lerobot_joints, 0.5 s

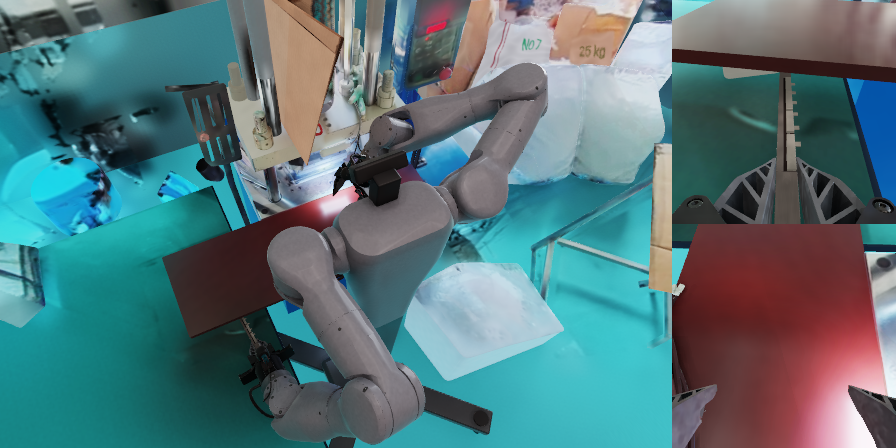R joints -151 33 138 -132 68 28 25, 261 -22 151, -2 57 -82, 100 4 0, 82. L joints 2 97 64 -117 -28 -31 -27, 35 333 15, 87 11 -47, 14 -99 1, 13. Camera -396 307 1159, 50 -24 -83, -43 -90 0
{"right_j1.pos": -151.4, "right_j2.pos": 33.0, "right_j3.pos": 137.8, "right_j4.pos": -131.5, "right_j5.pos": 68.4, "right_j6.pos": 28.1, "right_j7.pos": 24.8, "right_grip.pos": 99, "left_j1.pos": 1.5, "left_j2.pos": 96.9, "left_j3.pos": 63.9, "left_j4.pos": -116.7, "left_j5.pos": -28.5, "left_j6.pos": -30.7, "left_j7.pos": -27.4, "left_grip.pos": 16}

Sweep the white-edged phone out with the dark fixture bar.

{"right_j1.pos": -151.4, "right_j2.pos": 33.0, "right_j3.pos": 137.8, "right_j4.pos": -131.5, "right_j5.pos": 68.4, "right_j6.pos": 28.1, "right_j7.pos": 24.8, "right_grip.pos": 100, "left_j1.pos": 1.5, "left_j2.pos": 96.9, "left_j3.pos": 63.4, "left_j4.pos": -115.6, "left_j5.pos": -29.2, "left_j6.pos": -31.7, "left_j7.pos": -27.7, "left_grip.pos": 0}
